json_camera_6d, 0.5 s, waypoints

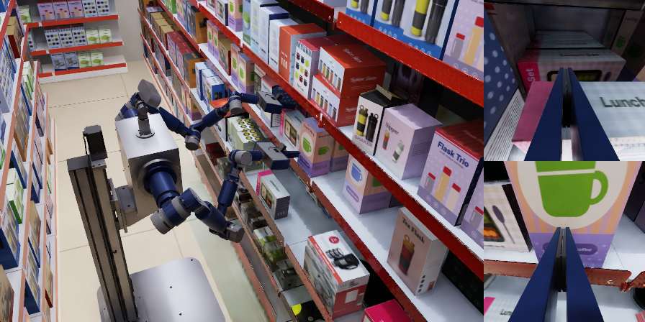R 234 -29 1839, 86 -4 51, 45 53 -72, 0. L 244 -264 2057, 92 11 39, 28 52 -81, 0. Base. Camera 1442, 0 -83 -56
{"right": {"position": [0.234, -0.029, 1.839], "rotation": [0.242, -0.846, -0.475, 0.448, 0.531, -0.719], "gripper": 0.000}, "left": {"position": [0.244, -0.264, 2.057], "rotation": [0.286, -0.850, -0.443, 0.279, 0.516, -0.809], "gripper": 0.000}, "base": [0.000, 0.000, 0.000]}

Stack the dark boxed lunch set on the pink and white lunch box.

{"right": {"position": [0.229, -0.046, 1.866], "rotation": [0.245, -0.845, -0.475, 0.445, 0.533, -0.719], "gripper": 0.000}, "left": {"position": [0.219, -0.281, 2.083], "rotation": [0.239, -0.849, -0.471, 0.249, 0.522, -0.816], "gripper": 0.000}, "base": [0.000, 0.000, 0.000]}
